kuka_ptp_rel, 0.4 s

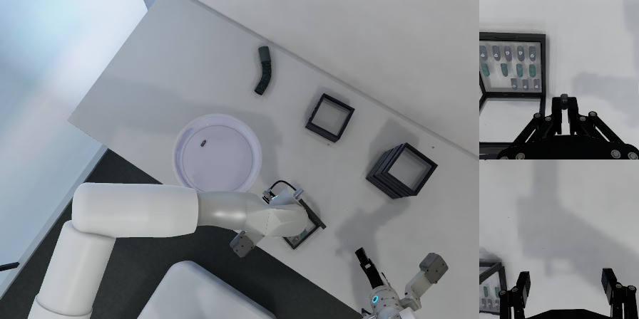R joints 52 54 -54 -105 143 27 -73, 469 -225 98, 36 12 -93, -30 -92 -24, 72. L joints -101 12 116 -74 13 -40 -59, 473 26 76, 10 -2 -99, 23 97 0, 6. Camera 397 95 1158, 11 7 -99, 53 -85 0

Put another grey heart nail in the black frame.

L: PTP_REL {A1 2.52, A2 -7.07, A3 -0.68, A4 5.19, A5 1.11, A6 0.16, A7 0.64}
L: GRIP(3.9)
